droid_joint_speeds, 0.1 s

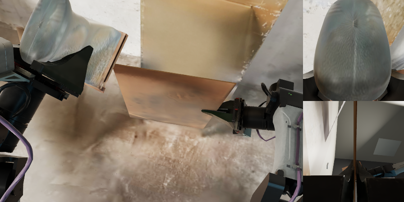R joints -1 116 101 -85 -71 69, 362 -63 248, -5 95 -32, -98 -11 -17, 2. L joints 9 56 93 -21 20 -20, 271 201 564, 94 -21 26, -27 -93 24, 62. Camera 3 -18 1029, 40 12 -91, 28 -96 0

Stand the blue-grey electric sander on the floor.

[0.00, 0.00, 0.00, 0.00, 0.00, 0.00, 1.00, 0.30, -0.24, -0.60, 0.51, 0.00, -0.96, 0.75]
